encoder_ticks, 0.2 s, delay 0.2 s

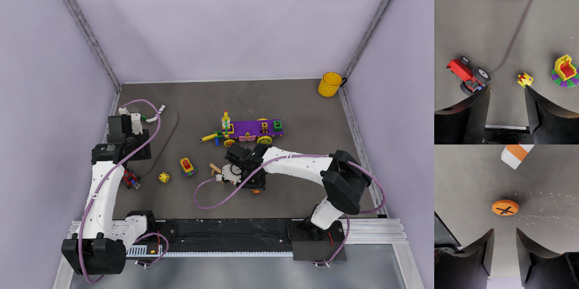R joints 56 93 61 -55 1 -31, 162 -107 57, 3 4 -100, 100 -6 3, 29. L joints 1 57 57 -52 -2 -1, 247 317 183, 60 4 -80, 5 -100 -1, 46. Camera -162 12 954, 49 4 -87, 0 -100 -4
2685,3103,2740,1427,2063,1699,29,2063,2701,2699,1453,2031,2037,46

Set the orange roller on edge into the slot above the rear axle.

2686,3096,2743,1443,2055,1697,30,2063,2701,2699,1453,2031,2037,46
